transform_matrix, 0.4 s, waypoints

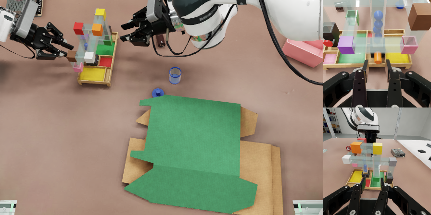R 583 105 144, 6 89 -45, 100 -5 2, 43. L 551 302 87, -7 -79 -61, -100 9 0, 32. Camera 20 -6 834, 40 -1 -92, -1 -100 1
right matrix: 0.002 0.998 0.058 0.583 0.451 -0.053 0.891 0.105 0.893 0.024 -0.450 0.144; gripper: 0.043
left matrix: -0.058 -0.996 -0.072 0.551 -0.610 0.092 -0.787 0.302 0.790 -0.002 -0.613 0.087; gripper: 0.032

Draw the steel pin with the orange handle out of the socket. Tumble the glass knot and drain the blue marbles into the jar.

right matrix: 0.033 0.997 0.063 0.591 0.436 -0.071 0.897 0.110 0.899 -0.002 -0.437 0.148; gripper: 0.044
left matrix: -0.060 -0.995 -0.077 0.551 -0.613 0.098 -0.784 0.302 0.788 0.000 -0.616 0.087
